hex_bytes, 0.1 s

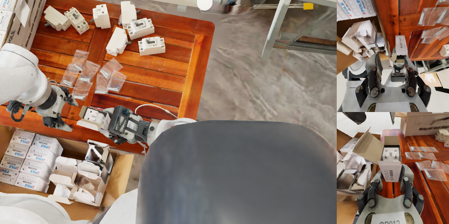R -185 1102 343, -94 21 27, 27 0 96, 41. L -257 1016 333, 28 96 -8, 30 -1 95, 62. Camera 1138, 0 95 32, 100 0 0

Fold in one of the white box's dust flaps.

800800800800800800FFF7F17F984C80280880281B
